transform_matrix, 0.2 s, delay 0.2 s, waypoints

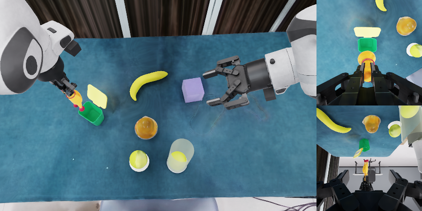R 444 -125 284, -7 87 -49, -100 -8 0, 75. L 434 276 278, 0 0 -100, -54 -84 1, 10. Camera 143 -4 857, 40 3 -92, 3 -100 -2
right matrix: 0.039 -0.997 -0.066 0.444 -0.490 -0.077 0.869 -0.125 -0.871 -0.002 -0.491 0.284; gripper: 0.075
left matrix: 0.842 -0.539 -0.004 0.434 -0.539 -0.842 -0.005 0.276 -0.001 0.006 -1.000 0.278; gripper: 0.010

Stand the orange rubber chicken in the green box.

right matrix: 0.038 -0.997 -0.066 0.444 -0.496 -0.076 0.865 -0.123 -0.868 0.000 -0.497 0.281
left matrix: 0.843 -0.538 -0.004 0.447 -0.538 -0.843 0.002 0.270 -0.004 0.001 -1.000 0.233; gripper: 0.000
